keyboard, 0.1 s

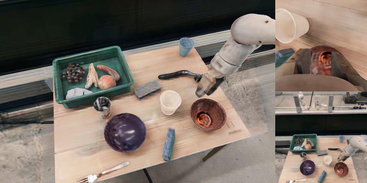R 268 620 407, -31 93 -19, 80 36 47, 42. Camera 736, 0 83 56, 100 0 0

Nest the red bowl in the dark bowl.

> d12 f3 s3 j1
